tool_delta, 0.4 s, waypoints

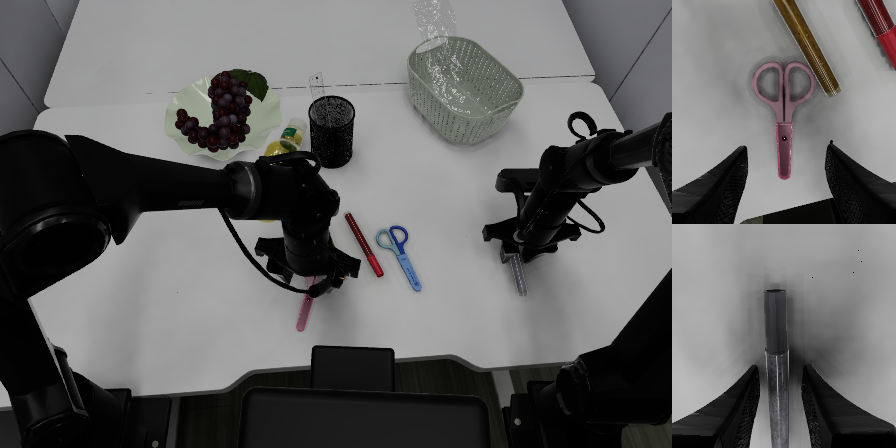R 309 685 377, 0 100 0, 100 0 1, 31. L -33 635 305, 0 100 0, 97 0 -24, 58. Camera 697, 1 84 54, 100 -1 0

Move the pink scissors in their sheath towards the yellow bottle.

R500500500500500500501 L501499509500499500480
